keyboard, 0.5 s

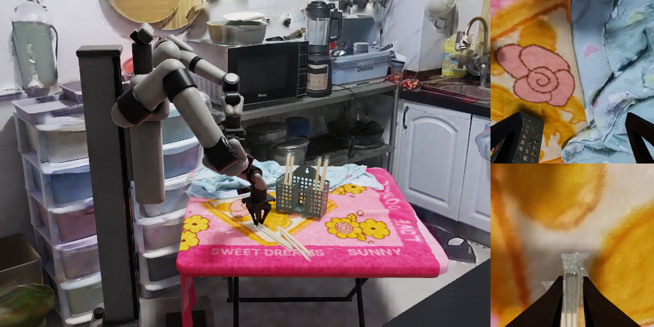R 46 859 1760, 0 100 0, 83 -1 55, 17. L -46 671 1987, -1 100 0, -16 -1 99, 89. Camera 871, 0 34 94, 100 0 0

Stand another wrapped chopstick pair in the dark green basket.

R> d6 f1 s11 x1 L> x1
